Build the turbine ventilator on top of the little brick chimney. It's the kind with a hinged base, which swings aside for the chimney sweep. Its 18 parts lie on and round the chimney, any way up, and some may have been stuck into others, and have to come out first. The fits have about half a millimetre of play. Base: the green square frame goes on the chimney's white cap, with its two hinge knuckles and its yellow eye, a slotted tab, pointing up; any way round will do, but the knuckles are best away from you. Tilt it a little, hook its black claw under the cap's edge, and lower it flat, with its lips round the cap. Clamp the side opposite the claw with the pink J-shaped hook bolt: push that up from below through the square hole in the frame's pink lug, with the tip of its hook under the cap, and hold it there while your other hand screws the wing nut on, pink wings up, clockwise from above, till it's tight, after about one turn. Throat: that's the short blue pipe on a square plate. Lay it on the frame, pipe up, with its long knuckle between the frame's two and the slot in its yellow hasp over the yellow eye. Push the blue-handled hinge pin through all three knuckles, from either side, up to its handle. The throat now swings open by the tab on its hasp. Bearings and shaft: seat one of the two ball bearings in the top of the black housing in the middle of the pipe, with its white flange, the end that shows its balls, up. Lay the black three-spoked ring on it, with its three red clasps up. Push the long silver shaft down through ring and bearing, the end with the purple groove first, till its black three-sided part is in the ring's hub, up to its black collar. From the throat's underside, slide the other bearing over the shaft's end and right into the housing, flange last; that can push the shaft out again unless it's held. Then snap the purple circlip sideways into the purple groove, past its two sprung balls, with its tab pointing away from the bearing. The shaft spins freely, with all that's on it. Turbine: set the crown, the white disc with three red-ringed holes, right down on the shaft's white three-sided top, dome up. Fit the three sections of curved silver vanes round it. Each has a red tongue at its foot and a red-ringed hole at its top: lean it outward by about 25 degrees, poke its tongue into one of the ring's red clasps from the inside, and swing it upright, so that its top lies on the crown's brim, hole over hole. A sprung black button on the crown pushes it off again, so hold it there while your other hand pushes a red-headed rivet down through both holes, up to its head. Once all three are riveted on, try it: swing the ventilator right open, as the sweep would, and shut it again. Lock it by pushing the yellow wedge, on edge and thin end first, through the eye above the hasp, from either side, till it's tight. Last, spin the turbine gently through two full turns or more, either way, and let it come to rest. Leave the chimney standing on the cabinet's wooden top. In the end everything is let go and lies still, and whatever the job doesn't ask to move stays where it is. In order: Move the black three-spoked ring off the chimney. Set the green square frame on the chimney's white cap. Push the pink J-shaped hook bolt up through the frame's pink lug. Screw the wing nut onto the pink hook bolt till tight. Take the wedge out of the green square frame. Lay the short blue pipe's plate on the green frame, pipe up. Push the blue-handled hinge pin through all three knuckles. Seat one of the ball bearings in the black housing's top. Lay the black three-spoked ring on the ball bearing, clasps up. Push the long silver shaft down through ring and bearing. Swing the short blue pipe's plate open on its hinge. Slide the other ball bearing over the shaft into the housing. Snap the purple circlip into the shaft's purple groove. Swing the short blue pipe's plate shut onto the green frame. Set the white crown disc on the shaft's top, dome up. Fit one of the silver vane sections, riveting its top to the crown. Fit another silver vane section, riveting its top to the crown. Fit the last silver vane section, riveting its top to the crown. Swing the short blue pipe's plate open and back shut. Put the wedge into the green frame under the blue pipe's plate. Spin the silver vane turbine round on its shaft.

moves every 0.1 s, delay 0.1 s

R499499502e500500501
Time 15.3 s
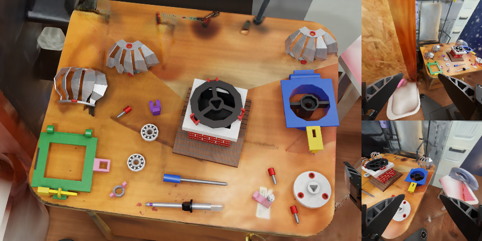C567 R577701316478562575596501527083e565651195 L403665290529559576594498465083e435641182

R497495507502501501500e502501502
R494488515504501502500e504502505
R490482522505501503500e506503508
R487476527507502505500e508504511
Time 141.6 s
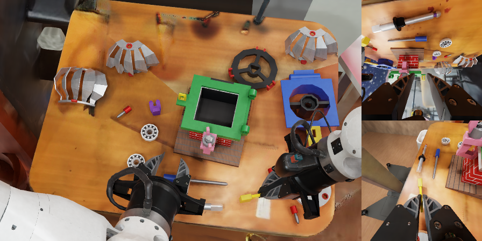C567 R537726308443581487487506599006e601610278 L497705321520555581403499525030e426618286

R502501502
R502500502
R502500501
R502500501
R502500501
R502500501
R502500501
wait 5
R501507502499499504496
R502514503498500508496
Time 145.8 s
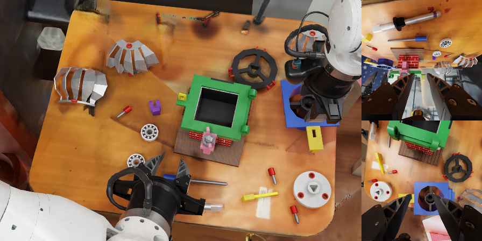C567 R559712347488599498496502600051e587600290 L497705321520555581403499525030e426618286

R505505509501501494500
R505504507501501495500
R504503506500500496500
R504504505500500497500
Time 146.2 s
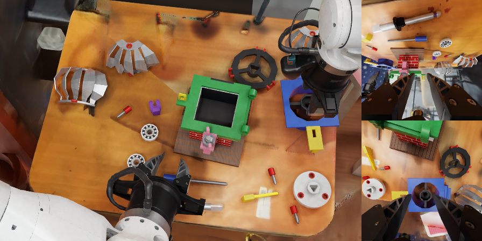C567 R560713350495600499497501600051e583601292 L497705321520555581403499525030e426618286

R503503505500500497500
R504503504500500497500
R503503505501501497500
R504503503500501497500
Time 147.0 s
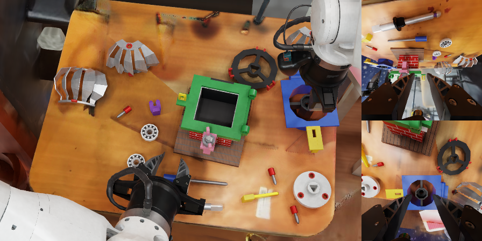C567 R561715352500600499498501600051e579603293 L497705321520555581403499525030e426618286

R501509500
R501515500501499500500
R501517499
R501513500
R501510501
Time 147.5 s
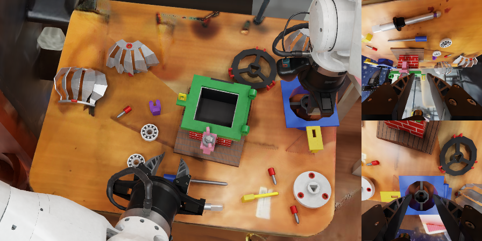C567 R561720352500600500497500600051e577607293 L497705321520555581403499525030e426618286

R501507501
R500506500
R500506500
R500506500
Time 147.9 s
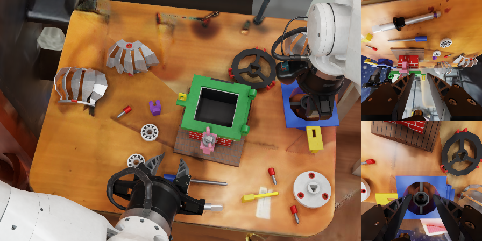C567 R562723353500600500497500600051e575610293 L497705321520555581403499525030e426618286

R500506500500500501500
R499504500
R500503500
R499502501
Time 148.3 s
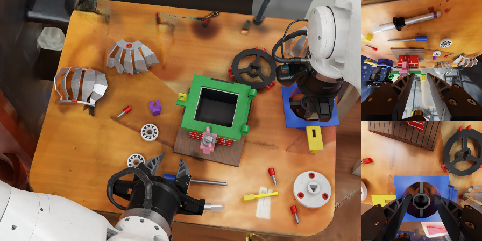C567 R562724353499600500497500600051e574611293 L497705321520555581403499525030e426618286

hold
hold
R500501499500500500460
R500501499500500500460
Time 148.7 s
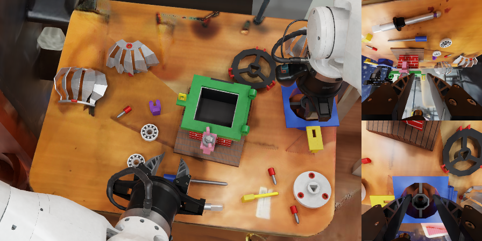C567 R562725353499600500497500600044e574612293 L497705321520555581403499525030e426618286

R500500499500500500463
R500500499500500500467
R500501500500500500467
R500501500500500500467
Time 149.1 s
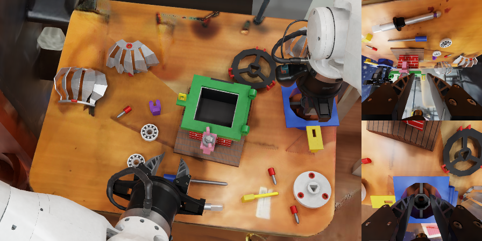C567 R562725353499600500497500600034e574611292 L497705321520555581403499525030e426618286

hold
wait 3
R499495498501500501490 L500499499498502497500
R499489496 L501498498496503495500
R498484496501499502490 L500498499495502495500
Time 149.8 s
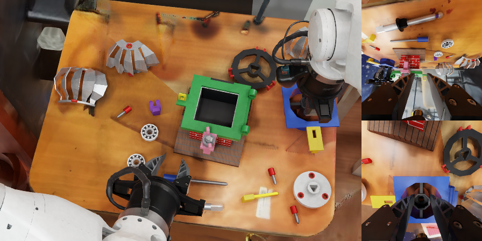C567 R562724351498600500497500600034e577609292 L497704320524557579404503527030e424616285

R498483498502499503490 L502498498495502495500
R499484497 L501496499496502495500
R498488499 L501497500498501497500
R497489498502499502490 L501498500498501497511
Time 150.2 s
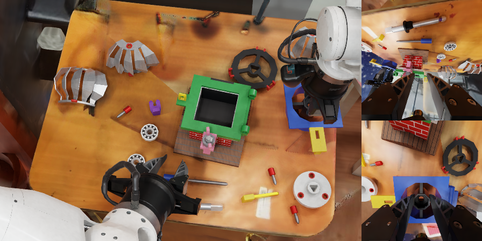C567 R561718350496600502497498600034e584604291 L497704320530559575405511529030e419614284

R498488495503499504490 L502498499497502496511
R498487493502499504490 L500497500496501496507
R496486493502499504490 L501497499496501496500
R496486493503499504490 L501496499497502496500
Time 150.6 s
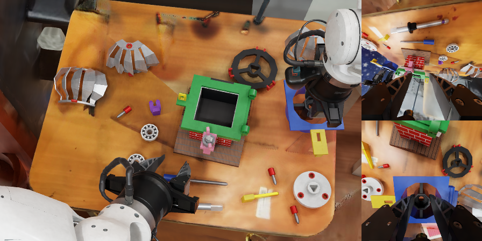C567 R560714347490599505496495600034e590600289 L498703319535562571407518531041e416612283

R497486493503499504490 L501497499497502496500
R497489495502499503490 L501498500497501497500
R496489495502500504490 L501497500497501497500
R496488492503499505490 L502496499497502496500
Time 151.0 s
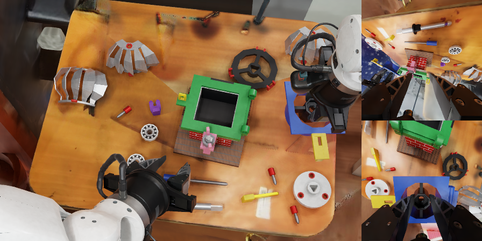C567 R559710344485599508496492600034e596596285 L498702318540563567408524532041e413610281

R496488491503499505490 L501497499497502496500
R495488491503499504490 L501497499497501496500
R495488491503499504490 L501497500497501496500
R495488491503499505490 L502497499497502496500
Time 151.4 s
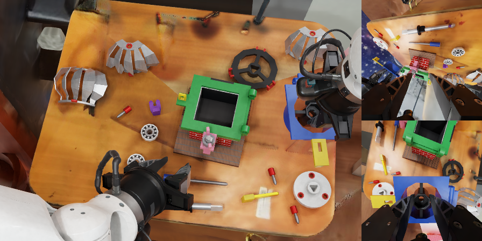C567 R558707340479597511495488599034e602594281 L499702317545563563411531533041e410609279

R496489492503499505490 L501497500497501497500
R496489491503499505490 L501497500497501496500
R495489491503499505490 L502496499497502495500
R494490490503499505490 L500497499496502496500
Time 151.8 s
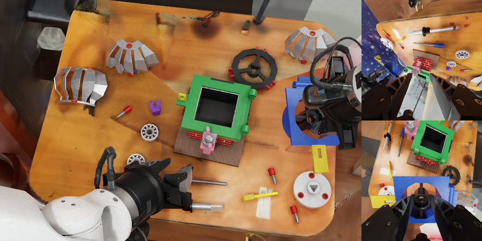C567 R556702335471595515496483598034e608592275 L500701316551564558414539534041e407608277

R494490490503499505490 L501496500496502496500
R495490490503499505490 L501496501497501496500
R495489490503499505490 L501497500497501496500
R496492493503499503490 L500498500498501497500
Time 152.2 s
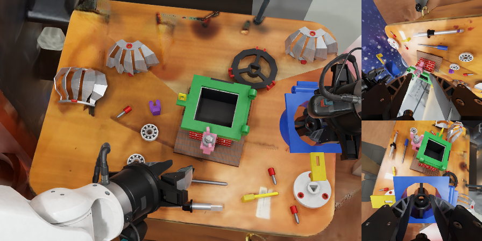C567 R554699332465592518496479598034e612591270 L500699315556564553417545534041e405606276

R495492493503499504490 L500497501498501497500
R494491491503499505490 L501497500496502496500
R494491489503499505490 L501496500496502496500
R493491489503498506490 L500496500497501496500
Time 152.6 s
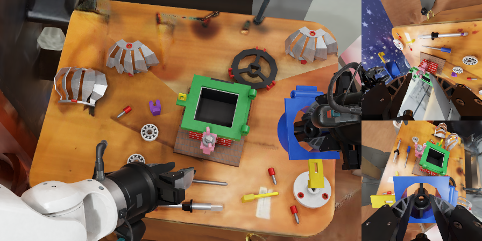C567 R552696327458588522496474597034e616591264 L501698314562563547421552533041e403605274

R493491490503498506490 L501496500497501496500
R494491491503499505490 L501497500496502496500e499495500
R493491490504499505490 L501496500496502495500
R493491489504499506490 L500498499496502496500
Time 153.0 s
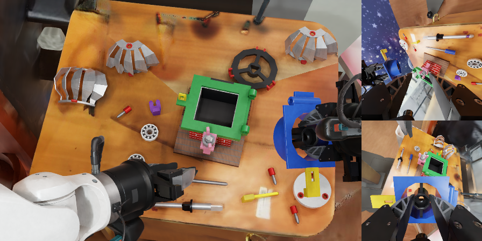C567 R549693323451583525497469595034e619591258 L502696313567561542426559532041e402604273

R493492488503499506490 L500498498496502496500
R493493489503499506490 L501496500496502495500
R492493488503499506490 L501496500496502495500
R494495491503499504490 L500497501497501497500
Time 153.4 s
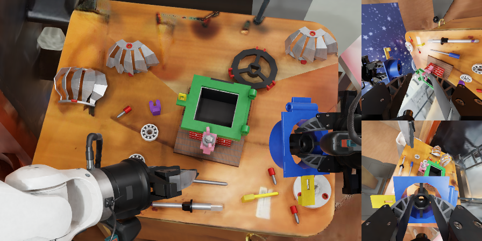C567 R547690319443577529499465594034e621591252 L503696312573558535432566531041e401604272

R493495491503499505490 L500497500497501496500
R492494490503499506490 L501496499496502495500
R492495487503499506490 L501497499495502495500
R491494488504499507490 L501496499495502495500
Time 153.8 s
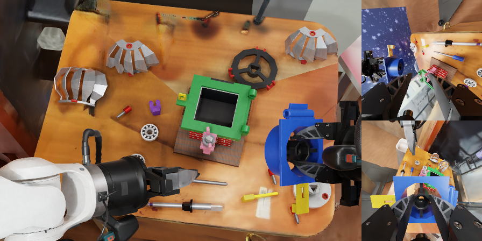C567 R544688316438572531500461592034e623592248 L503694311577556531437572529041e400604272

R492495488503499506490 L501497499496501495500
R492496488503499506490 L501497499496502495500
R490495489504498507490 L501497497495503494500
R490496488504498507490 L501496498494502494500
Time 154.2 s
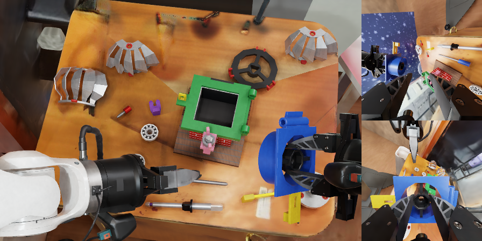C567 R540685311430563534503455589034e624593244 L504692310583550523445579526041e400604271

R490496488504499508490 L502497497494502494500
R493498491502499505490 L502498499497502496500
R493499491502499505490 L501498499496502496500
R490496491505499508490 L503496498494503493500
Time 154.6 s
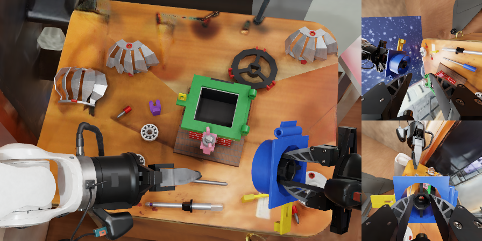C567 R537684308424554537507451587034e624594243 L505691308588545517452585521041e401605272

R489499488504498509490 L502496498494503493500
R492500490503498507490 L501497498495502494500
R491500491504499507490 L502496498494503493500
R489500492505499509490 L503496497493504493500
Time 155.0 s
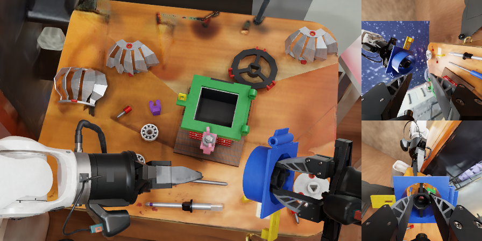C567 R533682304417541539512446583034e623595245 L506688307593537508463592515041e402606273

R489501490505498509490 L502497499493503493500
R494502493503498506490 L501498499495502495500
R493503495503499506490 L501499499495502495500
R492502497504499507490 L502497498494502493500
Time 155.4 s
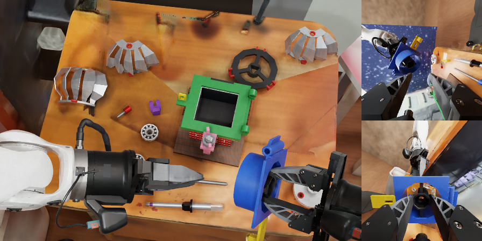C567 R529682302413529539517442580034e621599250 L507687306596528501472596508041e405609275

R491503495504498507490 L502498498494502494500
R493502497504499507490 L501498499495503495500e509504507
R495502498502499504490 L501498500498502497500e507501506
R496503499502499503490 L500500500497501497500
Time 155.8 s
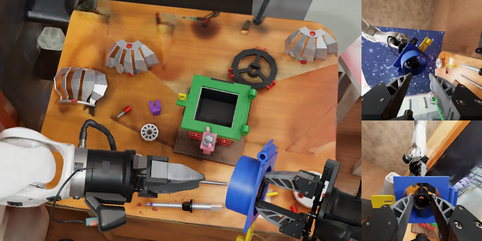C567 R526683300410519539521440577034e619603255 L507686305598521496479598502041e407611276

R494501501503499505490 L501498499496502495500
R494503500503499506490 L501500498496502496500
R495502500503499505490 L501500499496502496500
R496503499503499504490 L501499499496502496500
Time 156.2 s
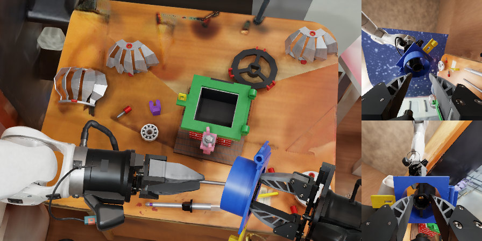C567 R524684300408511539524439575034e616607258 L507685304599515493485599497041e409612277

R496501500503499504490 L501500500497501497500
R497502500502499502490 L501500500
R497501501502499502490
R497501502502499503490
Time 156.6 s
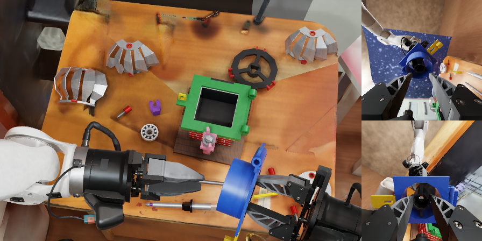C567 R522684300408505538527437573034e614611260 L508685304599511491489599494041e411614278

R497502502502499503490
R497502502502500503490
R497501502502500503490
R496501501502499503490
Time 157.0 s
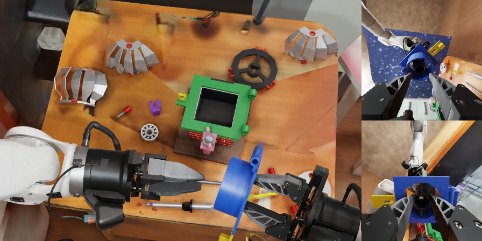C567 R521685301407499538529437572034e612614262 L508684304599511491489599494041e411614278

R497502502502499504490
R497502502502499504490
R497502501502499503490
R497501501502499502490
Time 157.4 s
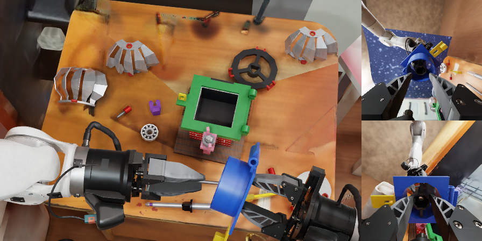C567 R520686301407493536532437570034e609618263 L508684304599511491489599494041e411614278

R498501501
hold
hold
hold
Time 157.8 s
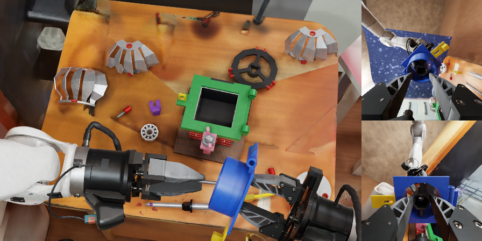C567 R519686301407493536532436570034e608619263 L508684304599511491489599494041e412615278

L504500500500501499500
L507501499
L508502499
L507502499
L506501499
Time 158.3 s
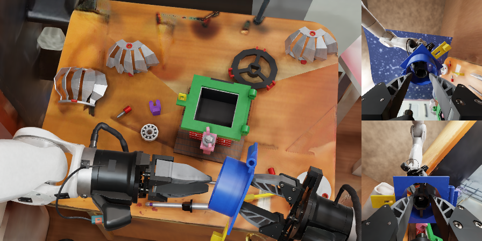C567 R519686301407492536532436570034e608619263 L511685303599510490490599494041e413616279

L505501499
L506501499
L505501500
L504501500500501500500
